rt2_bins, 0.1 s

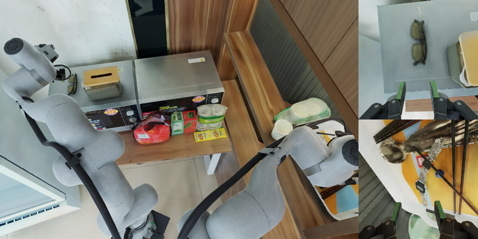R 477 -447 513, 52 -25 -81, -32 83 -46, 52. L 379 798 464, 31 21 -93, 50 -86 -3, 39. Camera -88 -41 1331, 48 20 -85, 39 -92 0

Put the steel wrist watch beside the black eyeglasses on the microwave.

0 129 127 128 128 128 127 101 127 128 130 128 128 128 136
